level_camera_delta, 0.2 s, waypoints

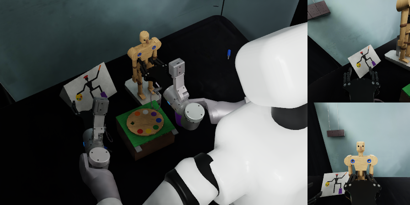R -21 915 903, -57 -14 81, 82 -1 57, 23. L -226 1024 795, -27 16 95, 93 30 21, 72. Camera 1118, 1 79 62, 100 -1 0

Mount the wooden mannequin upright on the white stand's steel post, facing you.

R500502499500500499491
